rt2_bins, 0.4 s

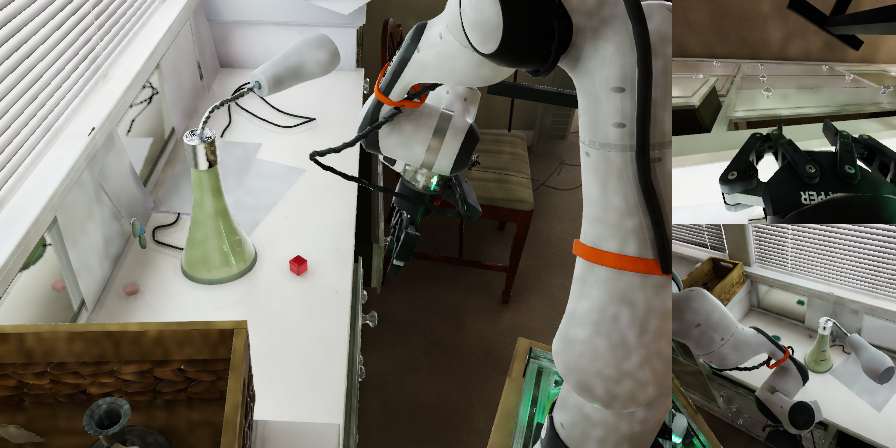R 363 -307 10, 17 28 -95, -37 91 20, 63. Camera 117 539 785, 31 -72 -62, -92 -39 0

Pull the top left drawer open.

0 130 117 91 130 123 128 73
